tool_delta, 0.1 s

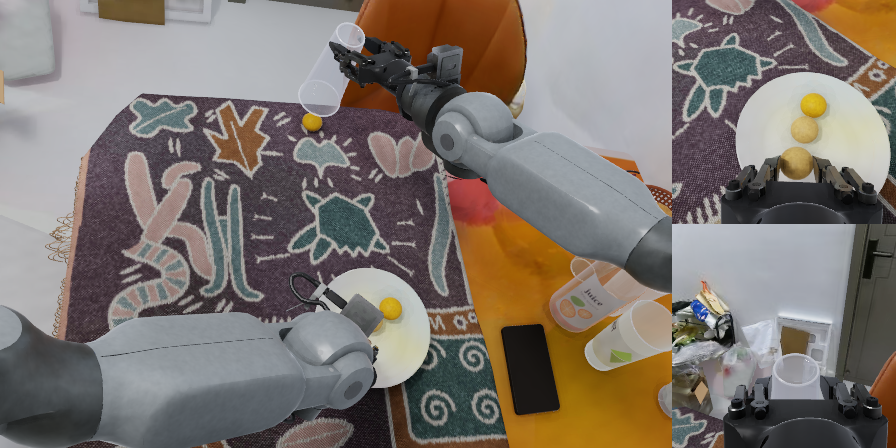R 176 633 745, -45 37 81, 87 -1 49, 54. L 228 815 328, 34 81 48, 82 -1 -57, 38. Camera 868, 21 83 52, 97 -24 0

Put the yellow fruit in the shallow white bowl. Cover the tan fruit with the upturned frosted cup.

R500500500500500500495 L484499518500499500495
